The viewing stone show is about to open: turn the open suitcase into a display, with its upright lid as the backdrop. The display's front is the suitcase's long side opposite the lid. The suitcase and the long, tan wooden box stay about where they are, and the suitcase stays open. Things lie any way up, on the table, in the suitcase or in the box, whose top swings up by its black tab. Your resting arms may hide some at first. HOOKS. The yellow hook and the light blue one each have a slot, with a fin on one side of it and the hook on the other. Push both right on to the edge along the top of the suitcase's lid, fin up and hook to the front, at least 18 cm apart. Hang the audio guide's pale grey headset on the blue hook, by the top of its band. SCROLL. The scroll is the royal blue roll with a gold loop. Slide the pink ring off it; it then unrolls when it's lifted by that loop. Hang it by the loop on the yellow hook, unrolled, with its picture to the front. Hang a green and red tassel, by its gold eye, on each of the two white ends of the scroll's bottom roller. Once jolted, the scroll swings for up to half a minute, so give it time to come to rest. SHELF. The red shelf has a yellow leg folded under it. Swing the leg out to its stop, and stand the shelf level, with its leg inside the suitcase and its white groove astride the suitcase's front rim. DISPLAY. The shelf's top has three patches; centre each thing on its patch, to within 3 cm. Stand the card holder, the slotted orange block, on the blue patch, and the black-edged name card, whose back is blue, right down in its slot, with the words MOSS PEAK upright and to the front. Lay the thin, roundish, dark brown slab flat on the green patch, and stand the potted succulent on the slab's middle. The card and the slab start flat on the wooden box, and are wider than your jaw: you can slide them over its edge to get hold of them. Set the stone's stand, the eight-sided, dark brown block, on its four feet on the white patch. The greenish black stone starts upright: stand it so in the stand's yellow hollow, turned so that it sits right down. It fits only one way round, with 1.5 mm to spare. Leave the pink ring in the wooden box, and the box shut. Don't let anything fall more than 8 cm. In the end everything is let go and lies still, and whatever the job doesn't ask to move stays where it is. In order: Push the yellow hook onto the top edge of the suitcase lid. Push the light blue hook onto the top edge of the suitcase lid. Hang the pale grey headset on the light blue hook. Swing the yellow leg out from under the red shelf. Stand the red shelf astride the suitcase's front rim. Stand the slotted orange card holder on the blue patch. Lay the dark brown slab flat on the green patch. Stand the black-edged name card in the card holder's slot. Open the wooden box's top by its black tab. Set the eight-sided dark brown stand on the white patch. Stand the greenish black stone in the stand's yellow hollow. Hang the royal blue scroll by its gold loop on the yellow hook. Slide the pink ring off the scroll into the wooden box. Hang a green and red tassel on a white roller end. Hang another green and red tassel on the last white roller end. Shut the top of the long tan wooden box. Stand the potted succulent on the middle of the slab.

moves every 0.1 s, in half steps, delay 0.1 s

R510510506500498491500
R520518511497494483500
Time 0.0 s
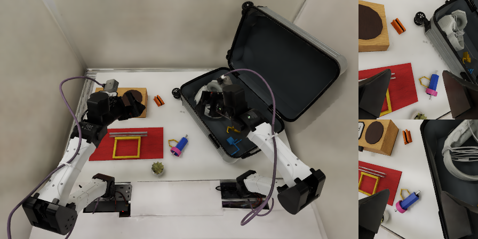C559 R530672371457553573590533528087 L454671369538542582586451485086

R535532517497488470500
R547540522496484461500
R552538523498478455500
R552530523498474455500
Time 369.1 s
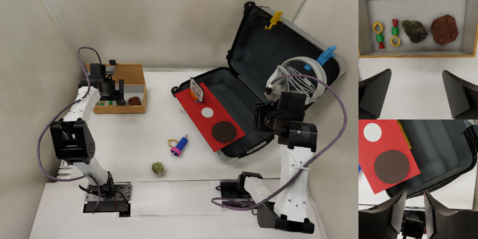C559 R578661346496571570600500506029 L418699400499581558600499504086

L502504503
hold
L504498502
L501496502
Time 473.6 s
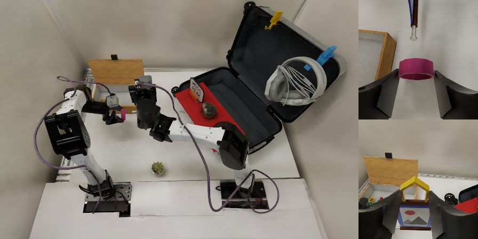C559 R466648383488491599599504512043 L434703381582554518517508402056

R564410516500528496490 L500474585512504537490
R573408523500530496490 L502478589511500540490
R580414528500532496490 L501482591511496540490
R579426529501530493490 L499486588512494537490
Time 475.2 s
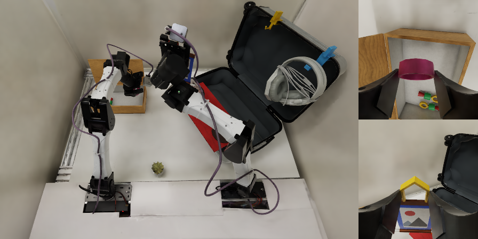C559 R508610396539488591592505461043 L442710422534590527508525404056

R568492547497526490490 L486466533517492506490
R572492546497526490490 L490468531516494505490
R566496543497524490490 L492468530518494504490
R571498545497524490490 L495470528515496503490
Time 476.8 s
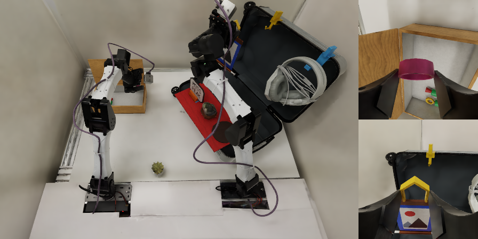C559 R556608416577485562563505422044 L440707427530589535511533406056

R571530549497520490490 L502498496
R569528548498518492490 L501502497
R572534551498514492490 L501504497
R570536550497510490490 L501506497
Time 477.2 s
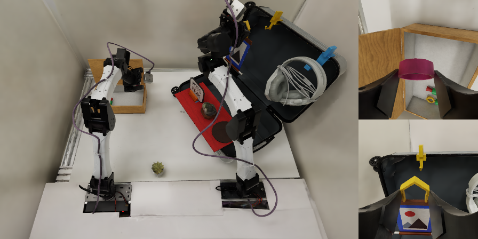C559 R567612420584485553554505416044 L440706427530589535511534407056

R563536550497506490490 L501506497
R541530544494500490490 L501506497
R530520541497496490490 L501506497
R523516537496494489490 L501506497
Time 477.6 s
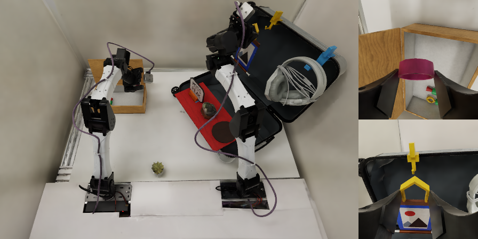C559 R576617424587485547548505413044 L440706427530589535511534407056

R527514535496492489490 L501506497
R529514532494494490490 L501506497
R527508528495494491490 L501506497
R524498518498494492490 L501506497
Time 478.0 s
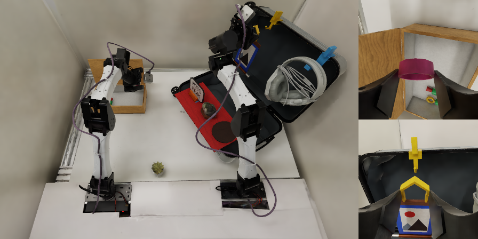C559 R579621428587485547548503412044 L440706427530589535511534406056

R521494516500492491490 L501506497
R522496515498492492490 L501506497
R524494514498494492490 L499504498
R520490511499494494490
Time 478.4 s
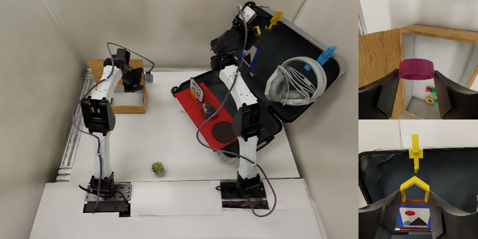C559 R581623429586485548549503413044 L440706426530589535511533406056

R517486509499494494490
R511486507499494494490
R510486506499494494490
R509484504499494494490
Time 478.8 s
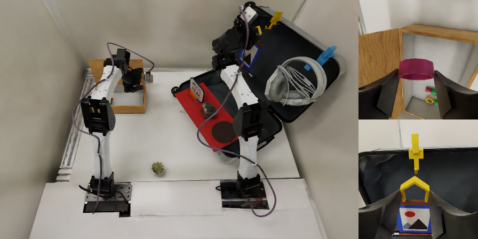C559 R582623430586485548549503413044 L440706426530589535511533406056

R509484504499494494490
R510486501499496494490
R505490502
hold
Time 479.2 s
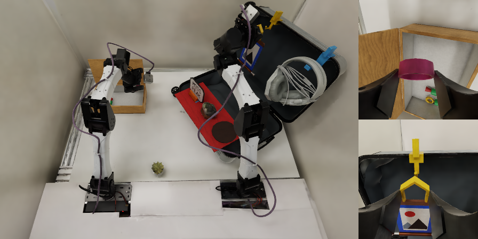C559 R584621430585483550551502414044 L440706426530589535511533406056

R499504503
R498506501
R498506501
hold
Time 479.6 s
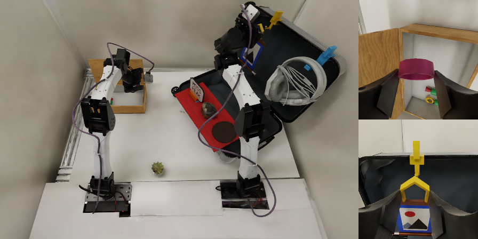C559 R583621431584482550552501414044 L440706426530589535511533406056

hold
hold
hold
hold
hold
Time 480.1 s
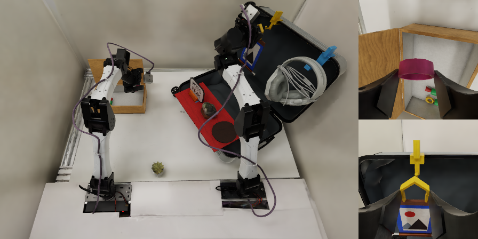C559 R583621431584482550551501414044 L440706426530589535511533406056

hold
hold
hold
R506500503 L501510502
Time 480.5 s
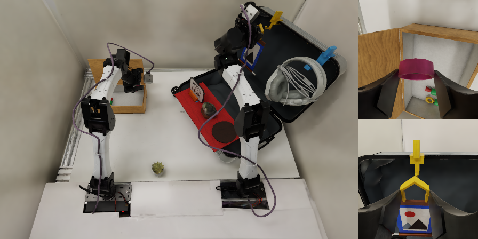C559 R583621431584482550551501414044 L440706426530589535511533406056

R514500508499500503490 L501520502
R526498513 L501536502
R536498519497498502490 L501550502
R541500523 L501550506
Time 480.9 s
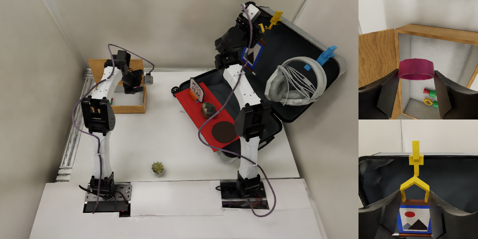C559 R586620431585483550551501414044 L440712425530590532511530405056

R537504529 L502540512507500501490
R530508533 L501534518511500499490
R527510535 L502532520512500500490
R520524539 L503536517509500500490
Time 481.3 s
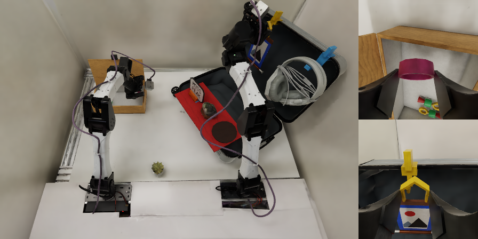C559 R592617431585483549550503414044 L440721424530590531511529405056

R514538540495496498490 L503532517509500500490
R508544539492496498490 L503524517509500500490
R505546536493496499490 L501518513507500501490
R505550534493496499490 L500512509
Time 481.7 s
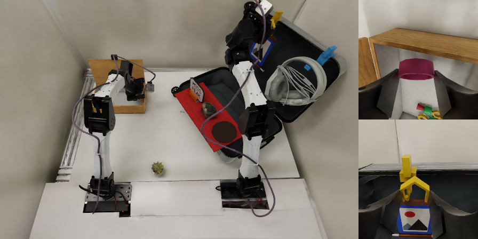C559 R594617433585482550551503414044 L440724425530590533511531406056

R505556534493498499490 L500508509
R505560534492498498490 L500508504
R505554529495498498490 L500508504
R505548525 L501508502
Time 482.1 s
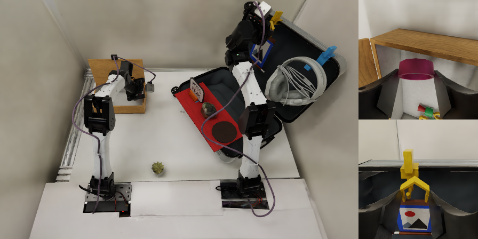C559 R595621435585483550551500414044 L440724426530589534511532406056

R506544522 L501506502
R506538519 L501504502
R506526515
R505518513
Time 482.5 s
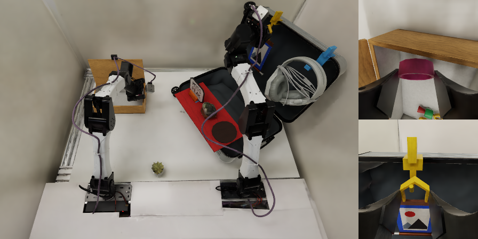C559 R595626436585484551551499414044 L440725426530589535511533406056

R504516511
R504516511
R504516511
R504516511
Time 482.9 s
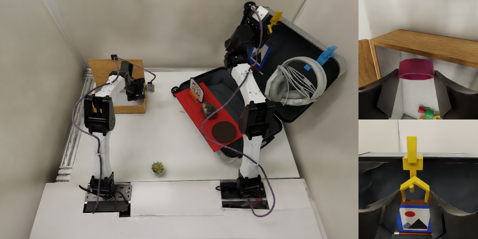C559 R595626436584483551552500414044 L440725427530589535511533406056

R503514510
R500512509
R498512508
R498510505
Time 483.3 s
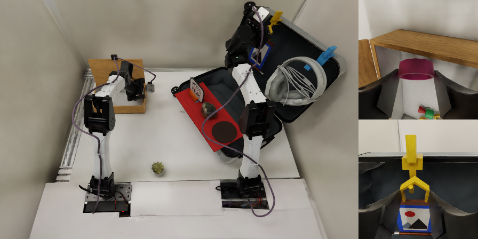C559 R596626437584483551552501414043 L440725427530589535511533406056

R498510505
R498510505
R498508505
R499506503
hold
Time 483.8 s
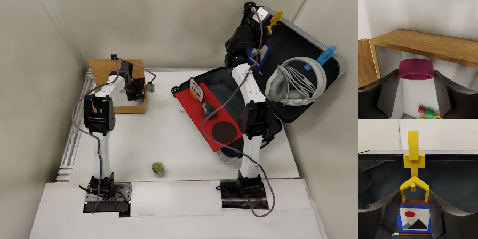C559 R596628438584483551552500415043 L440725427530589535511533406056

R499496498
R499496498
R501496497
R501496497
hold
R499496498
R499496498
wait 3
R501496497500500500523 L499500498500500500514
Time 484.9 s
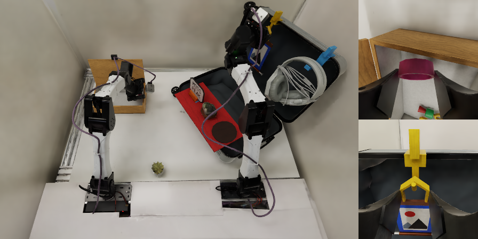C559 R596628438584483551552500415044 L440725427530589535511533406056

R499498498500500500523 L499502498500500500513
R501498497500500500522 L499502498500500500512
hold
hold
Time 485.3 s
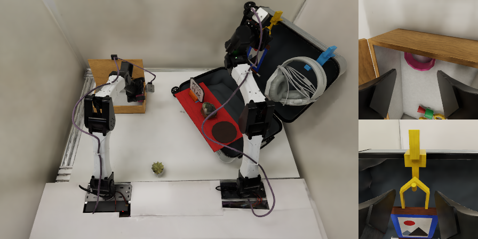C559 R596628438584483551552500415065 L440725426530589534511533406068

hold
L501496502
R487500493 L501482502
R475502489 L501466502
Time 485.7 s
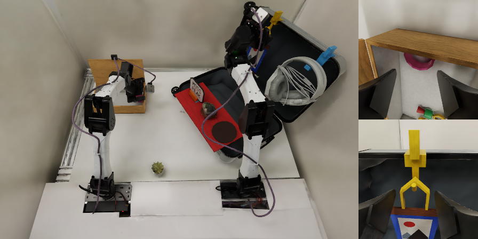C559 R596628438584483551552500415065 L440726426530589534511532406068

R464504481 L501440502
R456508472 L499416503
R463500471 L499420507
R467488461 L499424503
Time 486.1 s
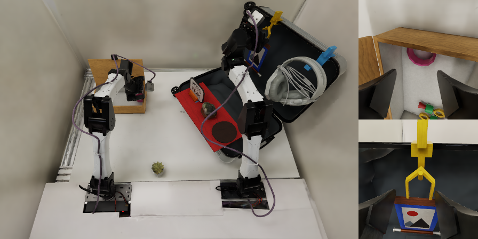C559 R591632438583484553553497415065 L440719427530589535511533406068

R475476456506504503500 L499432494
R477478456506504503500 L500428496
R481478462506504503500 L501440497
R483482466505504504500 L500448496
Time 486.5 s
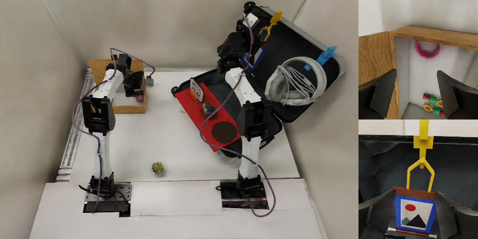C559 R587631435583483553553498415065 L440712427530589535511533406068

R485488469 L499458494
R485490469 L498454497
R483490470 L500456500
R486488471 L501466497
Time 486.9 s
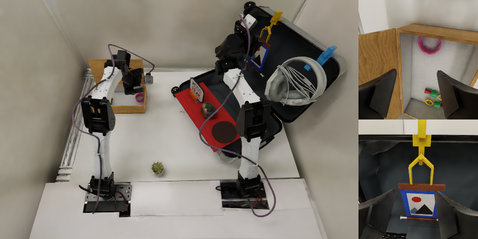C559 R585632434584483552553499415065 L440707426530589535511533406068

R486486471 L501470497
R488486470 L500470500
R489486472 L498474501
R492486474 L498484501
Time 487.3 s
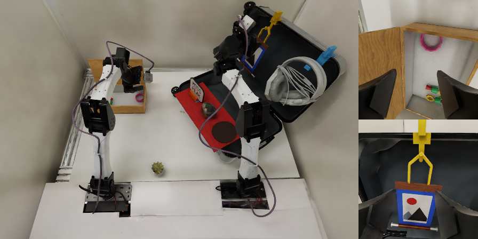C559 R584632433584483552552499415065 L440703426530588536511534407068

R496486477
R497486479
R497486479
R497486479 L502500503
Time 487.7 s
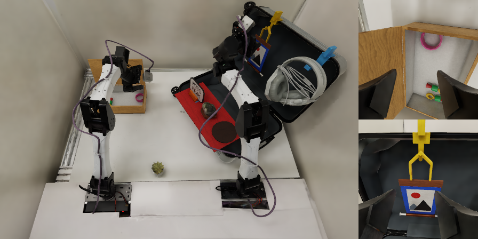C559 R583632432584483552552499415065 L440702426530589535511533406068

R496488481 L500502504
R498490488 L501508502
R498498497 L501510502
R499506503 L500508500
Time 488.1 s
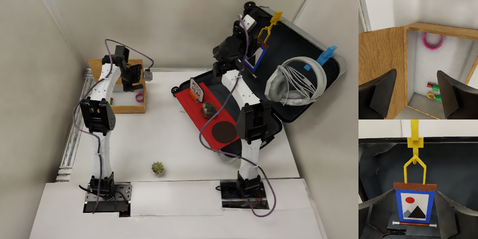C559 R583629429585483551552502414065 L440702426530589535511533406068

R498510505
R498508505
R498508505 L501496502
R498508505 L501496502
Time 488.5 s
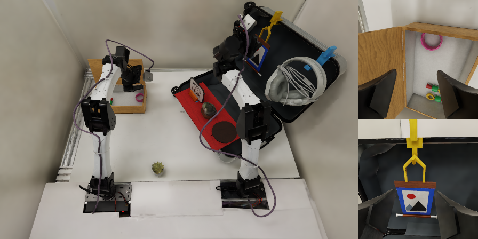C559 R583629429585484550551501414065 L440703426530589534511533406068

R498508505 L501496502
R498508505
R498508505
R498508505
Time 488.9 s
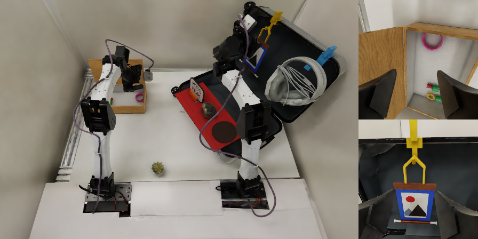C559 R583629429585484550551501414065 L440702426530589535511533406068

R498506505
R498506505
R498506505
R498506505
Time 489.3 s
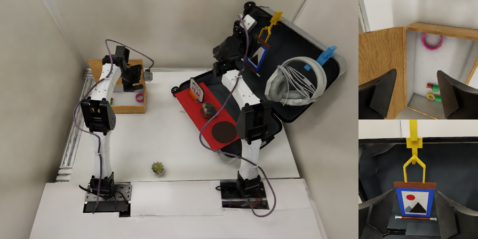C559 R583629429585484550551501414065 L440702426530589535511533406068

R498506505
R500506504
R500506504
R500506504
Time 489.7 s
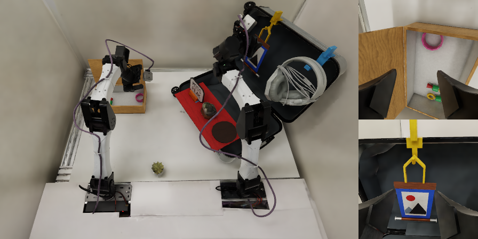C559 R583629429585484550551501414065 L440702426530589535511533406068

R500506504
R499504503
hold
hold
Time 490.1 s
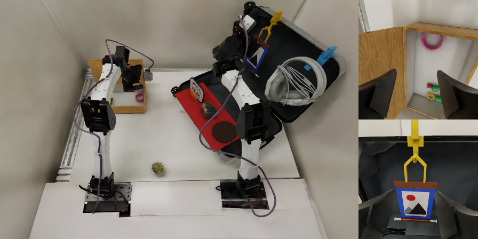C559 R583630430585484551551500414065 L440703426530589535511533406068

hold
hold
hold
hold
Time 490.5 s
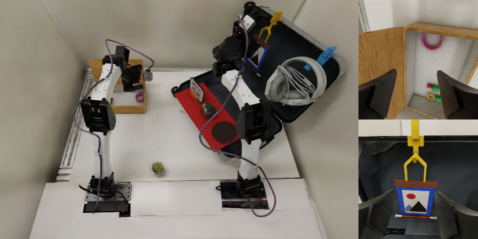C559 R583630430585484551551500414065 L440703426530589535511533406068

hold
hold
hold
hold
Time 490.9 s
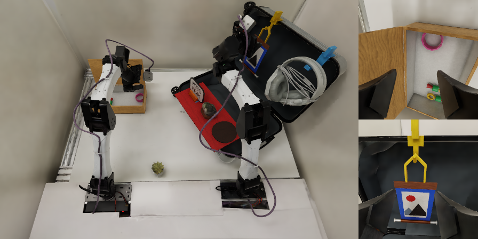C559 R583630430585484551551500414065 L440703426530589535511533406068

hold
hold
hold
hold
